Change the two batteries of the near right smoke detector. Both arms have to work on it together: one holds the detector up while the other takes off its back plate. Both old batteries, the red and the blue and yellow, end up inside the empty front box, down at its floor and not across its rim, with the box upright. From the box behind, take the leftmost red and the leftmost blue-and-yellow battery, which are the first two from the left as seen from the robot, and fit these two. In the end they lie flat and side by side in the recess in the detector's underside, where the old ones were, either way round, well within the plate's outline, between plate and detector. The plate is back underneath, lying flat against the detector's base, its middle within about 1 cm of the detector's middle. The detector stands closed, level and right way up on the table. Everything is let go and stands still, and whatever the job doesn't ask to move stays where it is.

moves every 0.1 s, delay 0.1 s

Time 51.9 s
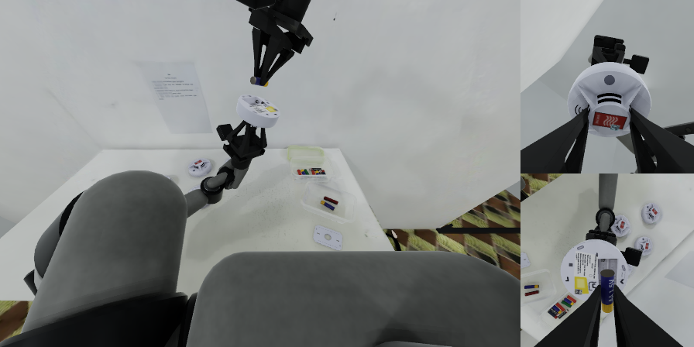C546 R499527338458590489426473561012e580486275 L497543335535406501432474431043e422576266

R499507500
R500505500
R501504500
R501504500
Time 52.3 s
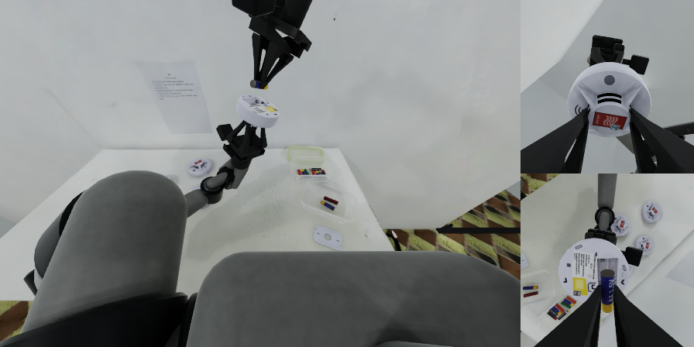C546 R499528338458590489426473562012e580486275 L497543335535406501432474431043e422576266

R501504500
R501503500
hold
hold
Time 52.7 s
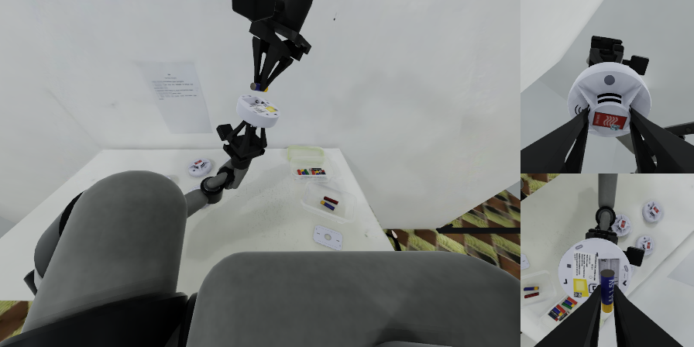C546 R499529338458590489426474562012e580487275 L497543335535406501432474431043e422576266

hold
R497504497
R494509495
R495508496
R498504500
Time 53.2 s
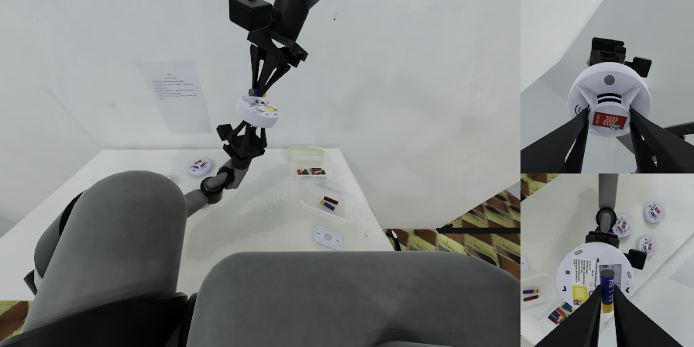C546 R498532337458590488427474563012e580487275 L497543335535406501432474431043e422576266

hold
hold
hold
hold
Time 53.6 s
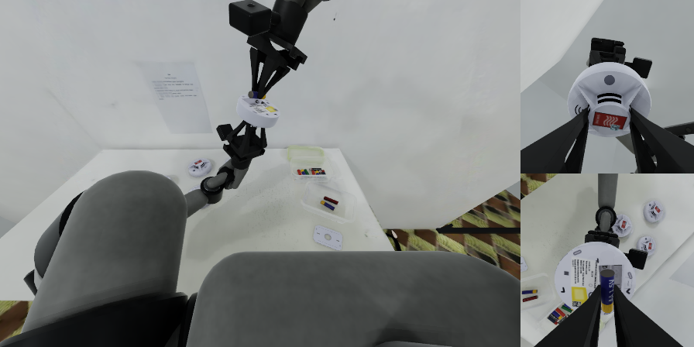C546 R498532337458590489427474563012e580487276 L497543335535406501432474431043e422576266

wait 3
R498501499
R496503498
R497504499
R498504500
R501502503
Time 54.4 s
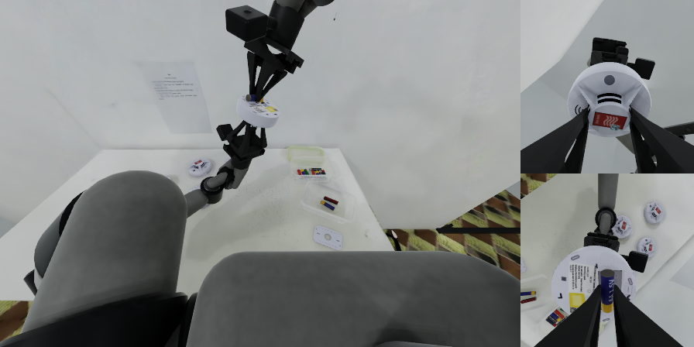C546 R496534337458590489426474562012e579487276 L497543335535406501432474431043e422576266

R503501503
R501503502
R499506501
R499504501
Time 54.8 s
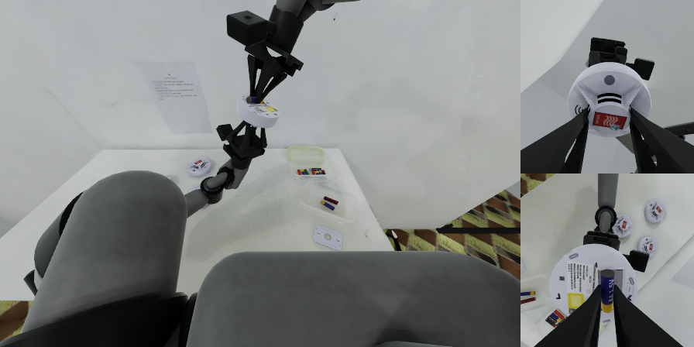C546 R497535338458590489427473563012e579487276 L497543335535406501432474431043e422576266

R499503500
hold
hold
hold
R500498500
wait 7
R500498500501500500514
hold
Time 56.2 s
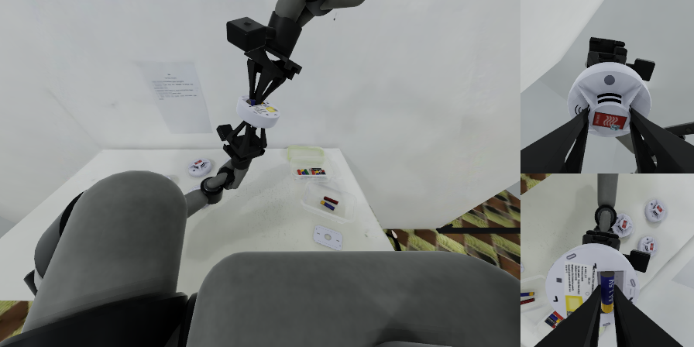C546 R496537338458590489427474563013e579488277 L497543336535406501432474431043e422576266

hold
R501500499500500500495
R501500499500500500494
hold
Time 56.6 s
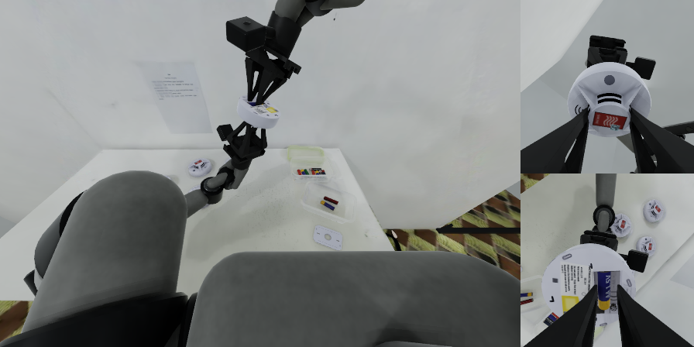C546 R496537338458590489427473562016e579488277 L497543335535406501432474431043e422576266

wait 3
R505490501
R508480501
R526482506501496498500
R542486512503491497500
